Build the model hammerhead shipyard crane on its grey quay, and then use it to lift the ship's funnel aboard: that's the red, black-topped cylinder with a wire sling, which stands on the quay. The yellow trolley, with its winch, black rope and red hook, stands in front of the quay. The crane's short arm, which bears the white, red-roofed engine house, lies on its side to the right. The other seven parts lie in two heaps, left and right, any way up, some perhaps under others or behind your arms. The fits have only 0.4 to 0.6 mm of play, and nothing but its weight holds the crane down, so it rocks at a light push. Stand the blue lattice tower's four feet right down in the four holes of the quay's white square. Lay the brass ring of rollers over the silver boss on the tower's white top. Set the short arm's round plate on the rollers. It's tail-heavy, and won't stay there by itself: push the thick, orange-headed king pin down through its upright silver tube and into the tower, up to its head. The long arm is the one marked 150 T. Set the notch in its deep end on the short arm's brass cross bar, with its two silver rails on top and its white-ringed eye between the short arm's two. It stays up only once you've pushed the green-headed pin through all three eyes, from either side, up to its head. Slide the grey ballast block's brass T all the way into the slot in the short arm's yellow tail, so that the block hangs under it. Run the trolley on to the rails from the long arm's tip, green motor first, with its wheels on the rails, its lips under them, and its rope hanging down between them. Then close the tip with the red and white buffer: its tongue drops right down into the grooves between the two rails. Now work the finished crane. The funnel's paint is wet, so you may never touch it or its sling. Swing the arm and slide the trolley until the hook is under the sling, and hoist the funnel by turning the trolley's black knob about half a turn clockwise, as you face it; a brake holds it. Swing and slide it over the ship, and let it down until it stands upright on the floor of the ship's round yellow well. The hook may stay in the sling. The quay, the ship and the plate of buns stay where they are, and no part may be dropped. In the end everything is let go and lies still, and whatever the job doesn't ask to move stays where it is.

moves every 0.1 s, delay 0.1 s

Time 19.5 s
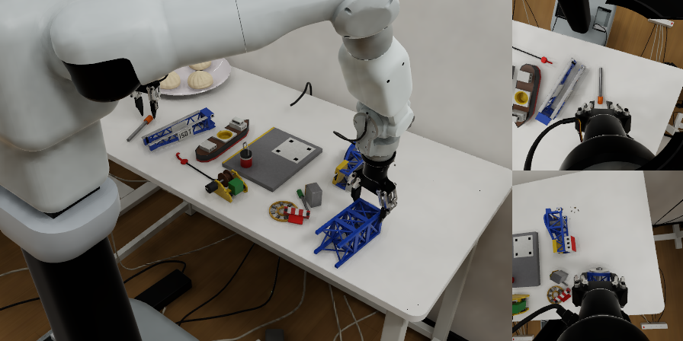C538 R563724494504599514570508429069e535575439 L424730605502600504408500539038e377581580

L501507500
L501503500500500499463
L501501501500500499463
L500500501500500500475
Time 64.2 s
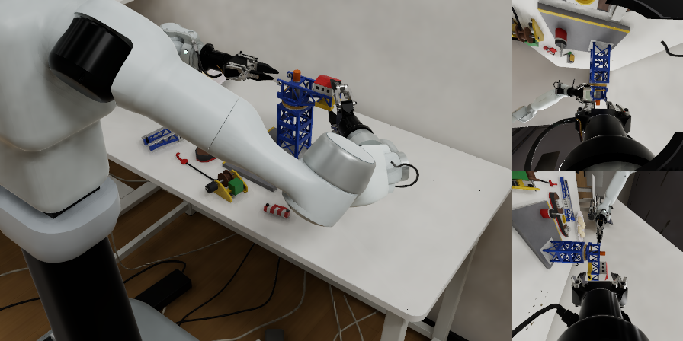C538 R544679546479503598497400502080e524628404 L507681574592508462538504593039e366629572

R498514466484494485485 L445520504498480513511
R495512470480491480475 L445522498498479515516
R493511474478489477483 L447524496498477516512
R489508481479486477475 L448526494498475516517
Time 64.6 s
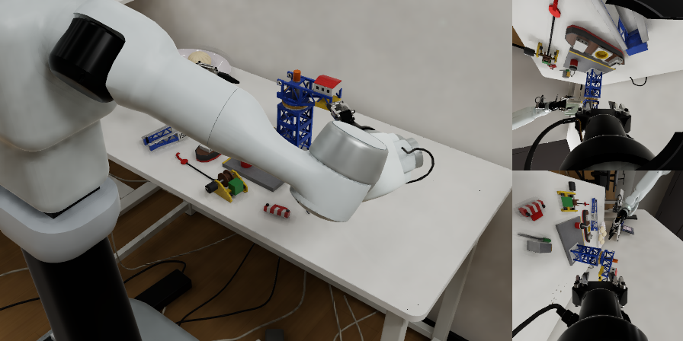C538 R541687534473537589469409528053e526618397 L484693580595530496502509600058e339623571

R488509486479484477482 L448527494498475515511
R487510492480481477474 L448529493498475513507
R486509497481479478483 L447531495499476512500e477507485
R486511501483477478490 L447533495499478511500e481510485
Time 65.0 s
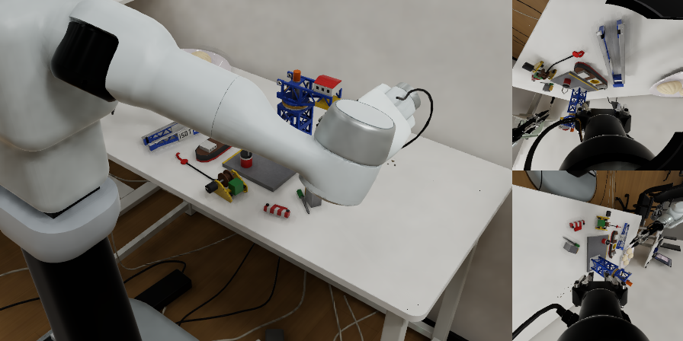C538 R537694527471571564433437540023e529609400 L461707581582549530463506593069e325621566

R485512504483475479500e523456549 L448532499500479509500
R489515502482474478500 L462523500500486506500
R494515502481471476500e516434577 L473516498499492503500
R494519502480469477500e507437590 L487505502500495501500
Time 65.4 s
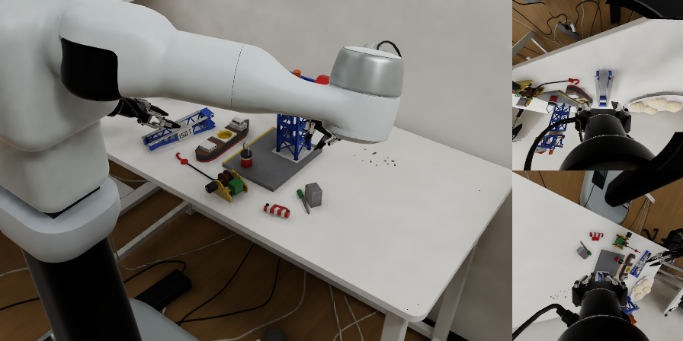C538 R530704525478593530406471520022e534593425 L444718581568556547443500582069e321624562

R496522503480468477500 L496502500
R495529503480469480500 L501498500
R490535501479470483500e471477602 L502497500
R493531499483477488500e469488583 L501497501
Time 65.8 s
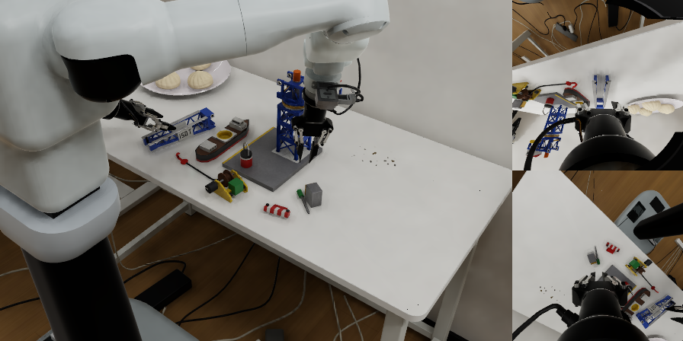C538 R527717524496600497401496485022e531581456 L443718581567557547442500582069e320624562

R495523502488484492500 L501498501
R500512502494493495500 L501498501
R498506500498497499500e493500512 L501498501
Re497497505
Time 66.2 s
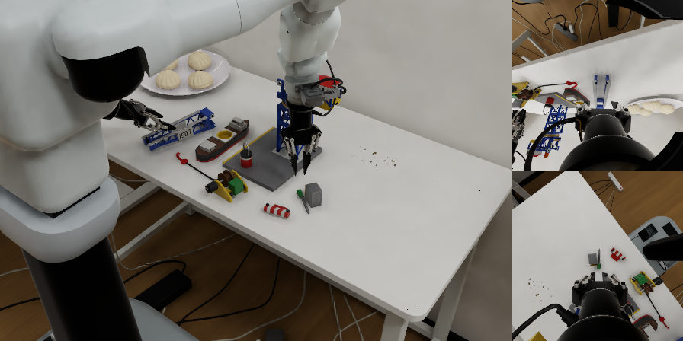C538 R526721525501599490403499475022e525580471 L443718581567557548442500582069e320624562

R503499500
R501499502
hold
hold
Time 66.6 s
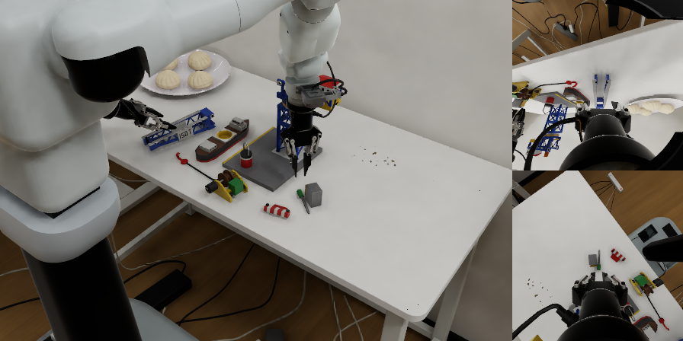C538 R527721524502599490403499475022e524579471 L443718581567556548442500582069e320624562

hold
hold
R501499498502501496510 L500500501
R501499496504501492510 L501500502501500499500
R498498491509507487517e503486489
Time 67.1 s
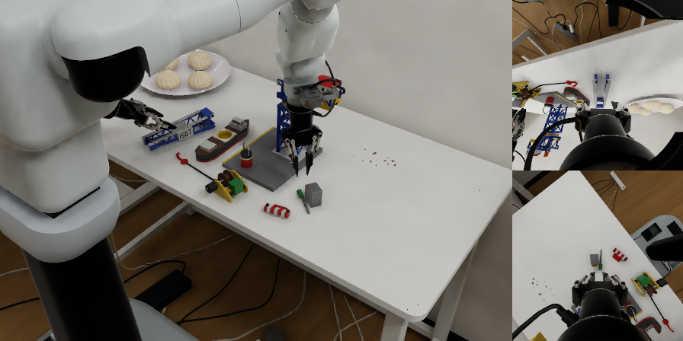C538 R528721524509599493403507476030e525578470 L444717581568556548442500581069e320624562

R499498489514513482512e504487489
R499497482515521483518
R496499482517527487513
R496500485519533492519
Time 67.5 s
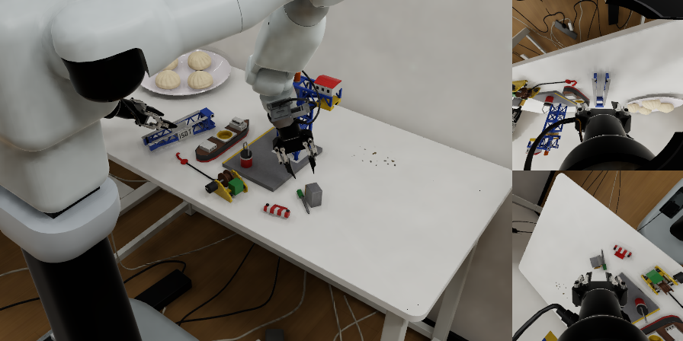C538 R531719522535593511406534511050e528578464 L444718582568555548442500581069e321625562

R494503484520535496513
R496502486520538500508
R496503485521539503500
R498502488521539505500e511531466
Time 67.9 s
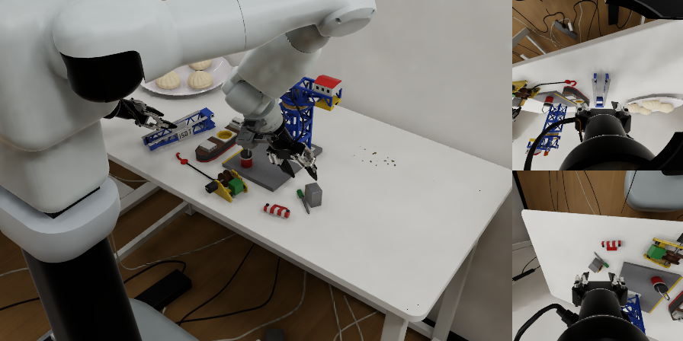C538 R530718519546587518430523567063e532587455 L444718582568555548442500581069e321625562

R497504485520538507500e510533464
R498503489515529506500
R498503490509518504500
R499501496504509502500
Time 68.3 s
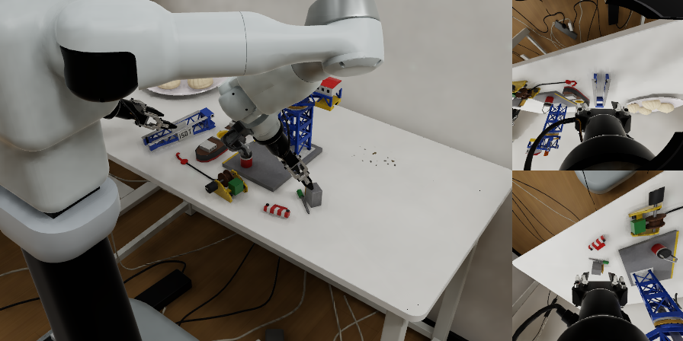C538 R530718515547586517464501593063e535596445 L444718581568555548442500581069e321625562

R498502497e501507492
Re501505494
R500502498
R500501498
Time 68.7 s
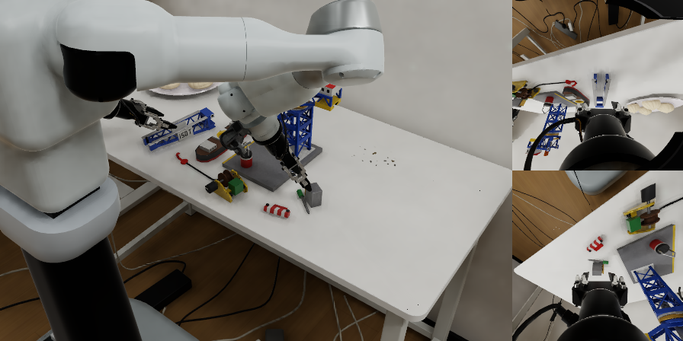C538 R530718515547587517466500594063e535599444 L444718581568555548442500581069e322626562

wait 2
R505509501 L507506505
R509518503 L514511510
R511521502 L515513513
R508520502e498518497 L514511514
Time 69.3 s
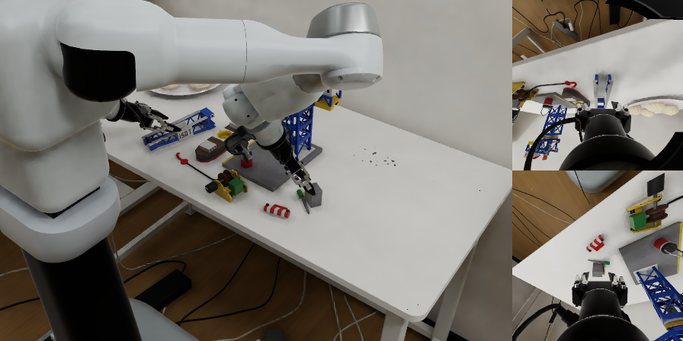C538 R533723515547587517466500594063e535601444 L448722583568555548442500582069e324628562

R506516502e498517495 L512509512
R505514500 L510506510
R504509500 L507504508
R503506501 L505503506
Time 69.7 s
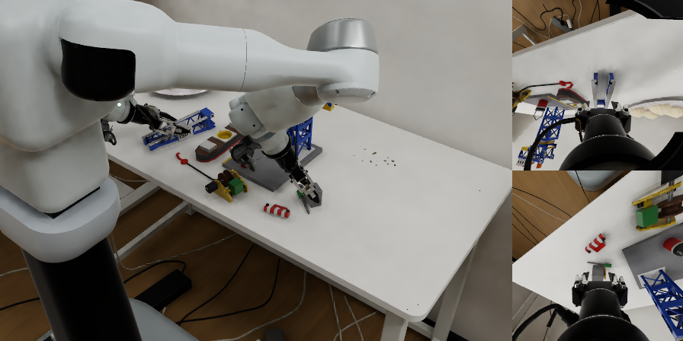C538 R536729516547587517466500594063e534606443 L452725587568555548442500582069e328631563

R500503502500499500460 L502500504500500500460
R500501501500499500460e500504496 L501499503500500500460
R499500501501500500460e500504496 L501498503500500500460
R500500500501501500460 L500498503500499500460
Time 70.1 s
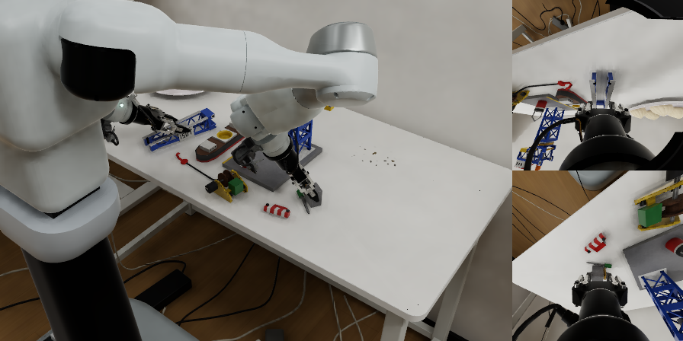C538 R536729516547587517465500594043e534607443 L452726587568556548443500582049e329631563

R500500499500500500460 L500499503500499500460
R500500500500500500460 L500499502500500500460
hold
hold
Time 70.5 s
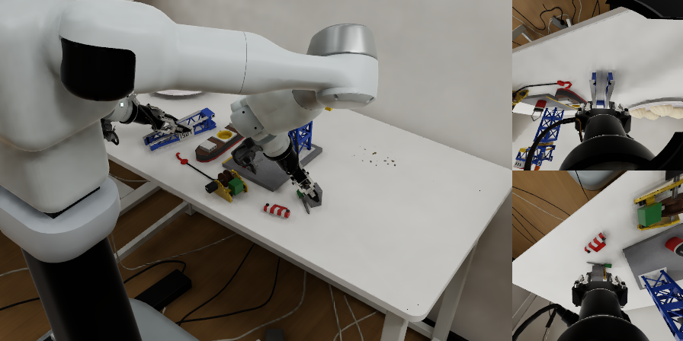C538 R536729516547587517465500594043e534607443 L452726587568556548442501582049e329631563

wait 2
R500495500
R500489500
R505477502505499500490
R510467504511498500490
